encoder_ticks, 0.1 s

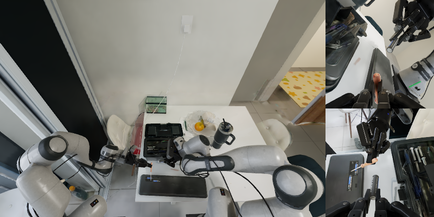R joints 84 -39 -77 -165 -16 164 -60, 355 -83 162, 6 56 -82, 99 -14 -2, 14. L joints 47 48 -48 -137 -51 124 103, 353 26 94, -28 -95 -16, -64 6 77, 10. Camera -88 -31 1146, 69 -3 -73, -3 -100 2
3004,1605,1167,166,1861,3914,1366,14,2587,2591,1506,489,1467,3462,3223,10

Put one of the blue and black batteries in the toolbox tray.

2961,1560,1178,208,1846,3831,1326,0,2587,2591,1506,489,1467,3462,3223,0
